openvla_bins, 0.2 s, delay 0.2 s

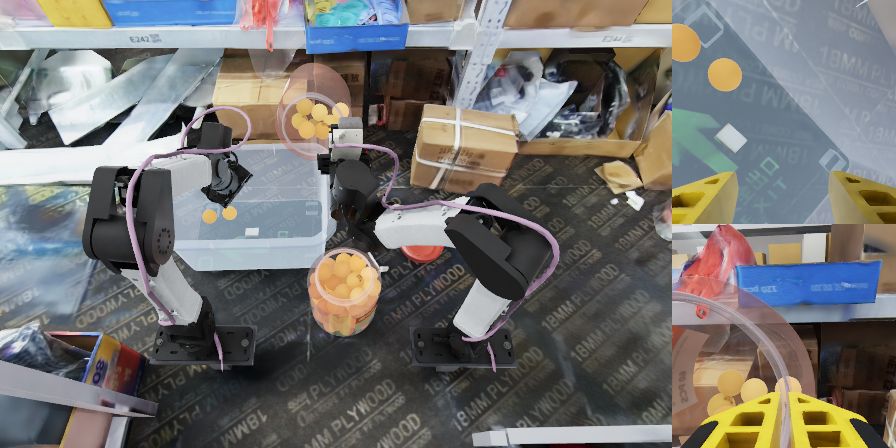R 14 -187 789, -2 -91 42, 100 -2 1, 3. L -251 -90 982, 0 7 100, 61 -79 5, 47. Camera 1011, 0 -50 -86

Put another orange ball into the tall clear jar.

128 128 128 128 128 128 0 118 130 143 125 124 129 127
